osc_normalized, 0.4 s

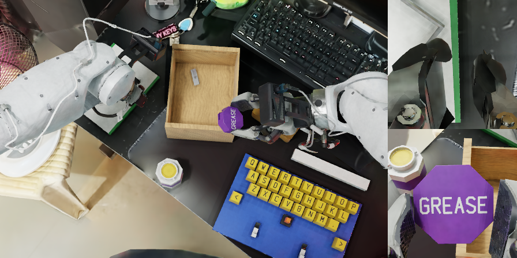R 453 -29 192, -17 92 -35, 98 18 0, 49. L 510 192 66, 20 -10 -97, -47 -88 -1, 13. Camera 186 4 1079, 25 4 -97, 17 -98 0

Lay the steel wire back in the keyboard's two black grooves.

[0.000, 0.000, 0.000, 0.000, 0.000, 0.000, 0.38, 0.001, 0.055, -0.025, -0.012, 0.003, -0.221, 0.80]
